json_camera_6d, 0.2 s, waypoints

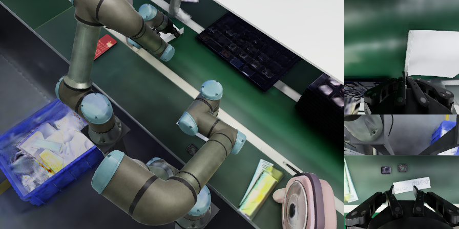R 137 63 1440, 0 47 88, -73 -61 32, 62. L 27 -422 1787, 46 9 89, -63 -67 39, 2. Camera 1418, 0 -46 -89
{"right": {"position": [0.137, 0.063, 1.440], "rotation": [-0.687, 0.643, -0.338, -0.727, -0.606, 0.324], "gripper": 0.062}, "left": {"position": [0.027, -0.422, 1.787], "rotation": [-0.631, 0.734, 0.253, -0.628, -0.674, 0.389], "gripper": 0.002}}

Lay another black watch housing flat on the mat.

{"right": {"position": [0.137, 0.063, 1.440], "rotation": [-0.687, 0.644, -0.337, -0.727, -0.606, 0.324], "gripper": 0.061}, "left": {"position": [0.028, -0.427, 1.781], "rotation": [-0.629, 0.733, 0.259, -0.628, -0.676, 0.387], "gripper": 0.000}}
